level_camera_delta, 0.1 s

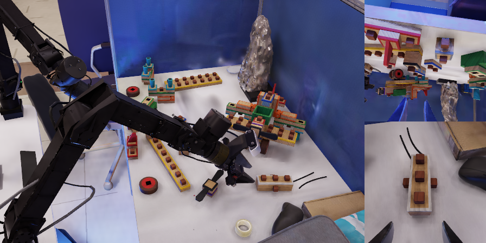R 183 684 630, 79 61 -1, 0 -1 -100, 50. L -212 621 828, 72 69 9, -25 13 96, 20. Camera 740, 0 63 78, 100 0 0

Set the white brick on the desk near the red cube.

R507505501500500500501 L500500500500500500501
